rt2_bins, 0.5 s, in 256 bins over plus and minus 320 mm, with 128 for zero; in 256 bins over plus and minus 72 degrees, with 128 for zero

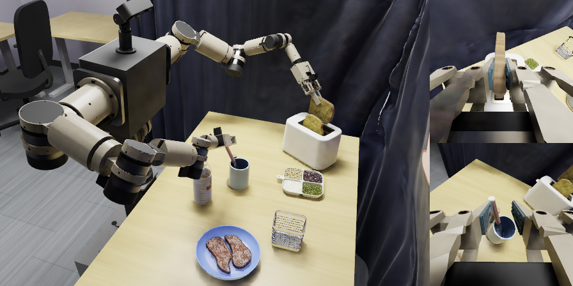R 381 29 225, 0 84 -55, 92 22 33, 29. L 675 399 275, 62 -45 -64, -53 -85 9, 13. Camera 706 -1010 968, -28 78 -56, 94 34 0

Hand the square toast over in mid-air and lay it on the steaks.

0 128 128 128 128 128 128 162 128 128 140 128 128 128 221
